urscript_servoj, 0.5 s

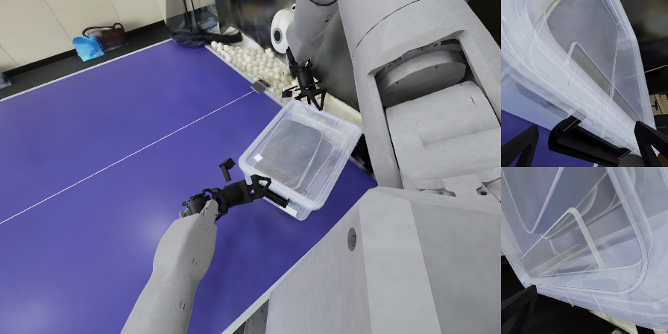R joints 39 -112 53 73 -72 9 74, 36 -759 166, -45 52 -73, 33 -66 -68, 90. L joints 52 1 -98 -85 90 40 18, 200 -386 159, -61 -67 -41, -63 10 77, 90. Torso joints -255. Base. Head -80 56. Camera 168 -49 775, 9 -54 -84, -99 -17 0
servoj([0.6820, -1.9607, 0.9267, 1.2670, -1.2492, 0.1548, 1.2917]) # right
rq_move(1) # right
servoj([0.9071, 0.0224, -1.7123, -1.4840, 1.5695, 0.6907, 0.3070]) # left
rq_move(0) # left
set_torso([-0.255])
set_base([0.000, 0.000, 0.0000])
set_head([-1.3984, 0.9846])

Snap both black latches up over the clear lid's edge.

servoj([0.6513, -1.9488, 0.9398, 1.2627, -1.2365, 0.1452, 1.2995]) # right
rq_move(2) # right
servoj([0.8865, 0.0215, -1.6935, -1.4772, 1.5470, 0.7020, 0.3134]) # left
rq_move(2) # left
set_base([0.000, 0.000, -0.0003])
